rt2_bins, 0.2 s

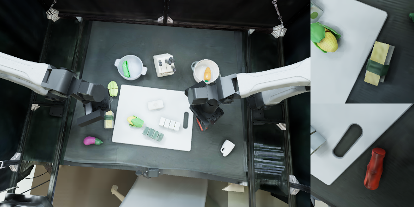R -122 -216 87, -34 5 -94, 54 -81 -24, 47. L -36 230 85, -22 -33 -92, -36 90 -24, 57. Camera -199 12 827, 21 0 -98, 4 -100 1

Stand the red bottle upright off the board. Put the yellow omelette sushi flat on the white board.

0 133 131 116 115 128 123 75 109 127 120 139 125 110 60
